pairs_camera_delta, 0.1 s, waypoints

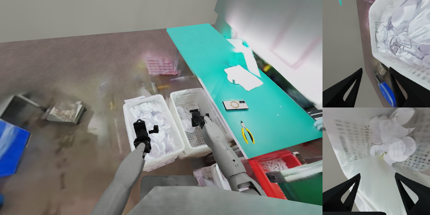R 257 75 952, -13 -10 99, 16 98 12, 88. L -136 111 740, -22 -41 89, 12 89 44, 65. Base. Camera 626, -1 -53 -85

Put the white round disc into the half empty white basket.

R: position x=+1 y=-34 z=-33 grip=+1 | L: position x=+15 y=+7 z=+1 rotation rx=-0.9 ry=+1.6 rz=-0.6 grip=+1 | base forward=+0 left=+0 turn_left=+0.0
